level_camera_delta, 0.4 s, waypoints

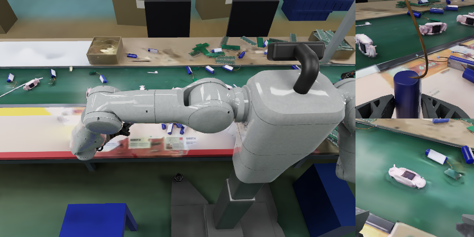R 699 738 783, -29 57 77, 93 -2 37, 79. L -222 820 658, 53 33 78, 83 -3 -55, 21. Camera 886, 0 78 63, 100 0 0

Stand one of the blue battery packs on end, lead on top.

L502507504500500500479
